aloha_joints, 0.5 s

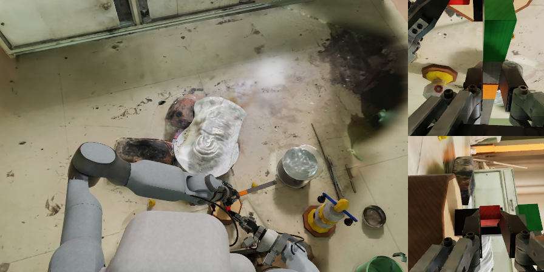R joints -64 57 -11 46 -93 26 71, 330 -145 126, 53 85 0, 0 0 100, 20. L joints -7 -76 87 -91 98 -25 18, 387 -171 182, 20 -51 -83, 94 35 2, 16. Camera -7 -37 1476, 45 1 -89, 5 -100 2
[-0.123, -1.321, 1.516, -1.581, 1.711, -0.431, 0.322, 0.16, -1.110, 1.003, -0.194, 0.804, -1.629, 0.448, 1.242, 0.20]

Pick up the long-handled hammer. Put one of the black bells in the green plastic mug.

[-0.122, -1.318, 1.515, -1.583, 1.715, -0.427, 0.320, 0.36, -1.109, 1.003, -0.194, 0.804, -1.630, 0.448, 1.241, 0.30]
